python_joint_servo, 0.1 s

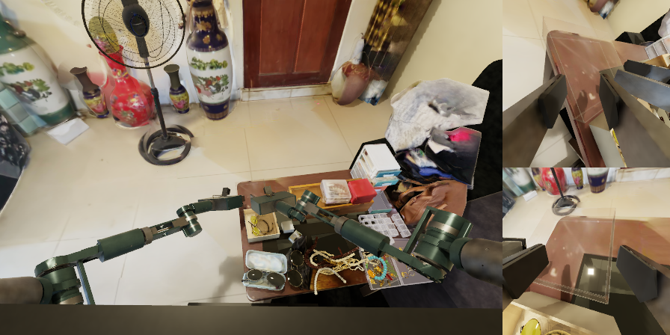R joints -57 93 32 -38 2 15 47, 633 -34 49, 65 37 -66, 34 -92 -17, 76. L joints -107 -90 149 -48 -4 7 -57, 620 63 45, 53 -57 -63, -25 -82 52, 35. Torso joints 16. Base. Camera 108 0 914, 62 1 -79, 1 -100 0
right.servo_j([-1.002, 1.618, 0.561, -0.655, 0.029, 0.266, 0.818])
right.gripper.move(0.076)
left.servo_j([-1.871, -1.570, 2.608, -0.837, -0.073, 0.125, -0.989])
left.gripper.move(0.035)
torso.move(0.016)
base.move(0.000, 0.000, 0.000)

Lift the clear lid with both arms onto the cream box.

right.servo_j([-1.002, 1.628, 0.569, -0.643, 0.015, 0.265, 0.820])
right.gripper.move(0.077)
left.servo_j([-1.872, -1.581, 2.601, -0.825, -0.068, 0.125, -0.986])
left.gripper.move(0.034)
